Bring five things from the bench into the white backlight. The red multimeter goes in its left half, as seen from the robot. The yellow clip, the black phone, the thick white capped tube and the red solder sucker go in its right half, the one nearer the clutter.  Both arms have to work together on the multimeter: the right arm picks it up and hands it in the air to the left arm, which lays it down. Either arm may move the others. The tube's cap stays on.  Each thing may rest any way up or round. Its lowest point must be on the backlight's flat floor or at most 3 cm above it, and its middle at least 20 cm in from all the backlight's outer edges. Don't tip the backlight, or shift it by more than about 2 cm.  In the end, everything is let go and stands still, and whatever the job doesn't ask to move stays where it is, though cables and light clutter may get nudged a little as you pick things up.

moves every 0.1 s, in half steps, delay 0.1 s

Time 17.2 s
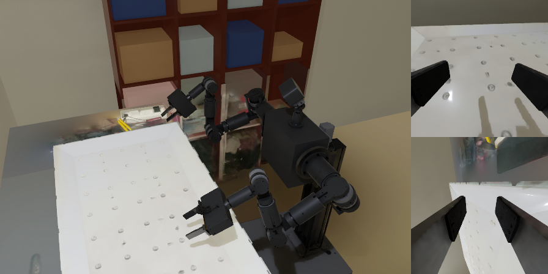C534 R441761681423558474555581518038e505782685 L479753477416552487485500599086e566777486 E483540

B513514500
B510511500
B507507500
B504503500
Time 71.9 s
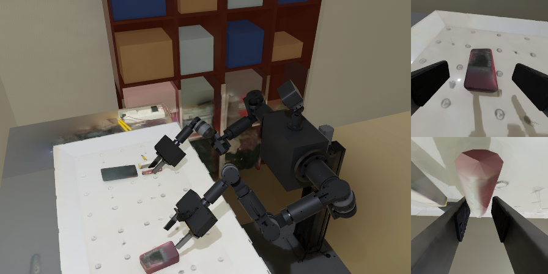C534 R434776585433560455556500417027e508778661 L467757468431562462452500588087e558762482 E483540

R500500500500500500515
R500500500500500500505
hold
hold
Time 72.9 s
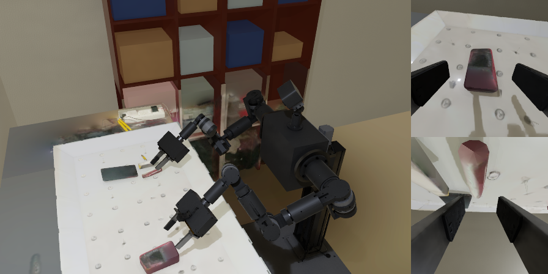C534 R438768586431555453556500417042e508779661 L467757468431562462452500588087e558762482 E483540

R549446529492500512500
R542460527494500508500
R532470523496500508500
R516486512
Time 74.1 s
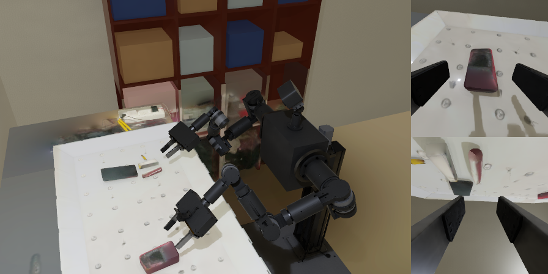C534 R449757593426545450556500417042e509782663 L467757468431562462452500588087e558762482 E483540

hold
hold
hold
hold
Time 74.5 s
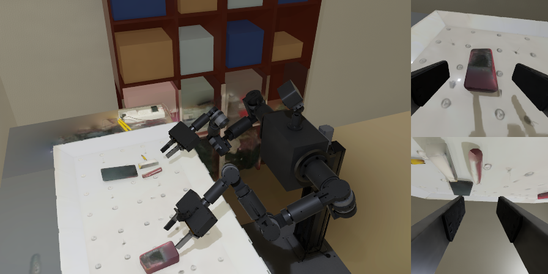C534 R449757593426545450556500417042e509782663 L467757468431562462452500588087e558762482 E483540

hold
hold
hold
hold
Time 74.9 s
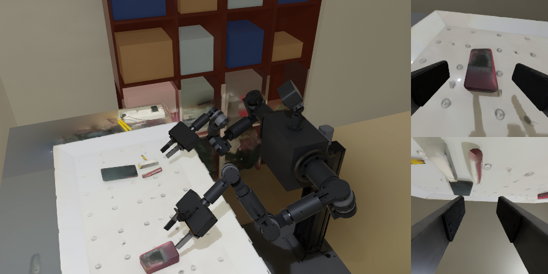C534 R449757593426545450556500417042e509782663 L467757468431562462452500588087e558762482 E483540

done
